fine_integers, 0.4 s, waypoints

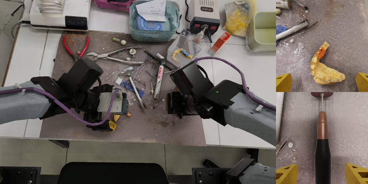R 230 -188 39, 31 2 -95, 6 -100 0, 53. L 199 19 33, -2 -66 -75, -100 6 -3, 75. Camera 15 4 681, 36 -8 -93, 0 -100 9
22989,-18778,3907,-30880,-917,-4937,5286,19873,1915,3298,17431,-18671,6811,7454

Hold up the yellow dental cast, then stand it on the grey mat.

21829,-18860,9772,-31051,-803,-4775,5322,19776,4347,8690,17361,-18657,6590,7532
